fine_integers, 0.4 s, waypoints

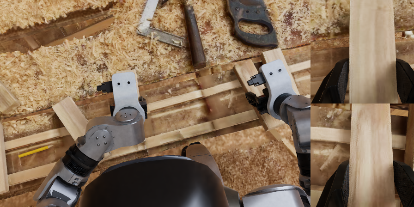R 209 -266 26, 47 12 -87, 20 -98 -2, 46. L 238 35 24, 47 -1 -88, -3 -100 0, 47. Camera 100 -3 738, 17 -3 -99, -16 -99 0
20854,-26593,2650,-29577,-2916,-7627,4569,23842,3520,2389,30437,-446,7595,4735

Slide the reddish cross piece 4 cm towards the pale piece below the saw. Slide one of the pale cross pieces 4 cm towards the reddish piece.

20986,-26692,2866,-29564,-2950,-7779,2968,24191,3213,2784,30256,-516,7934,3010
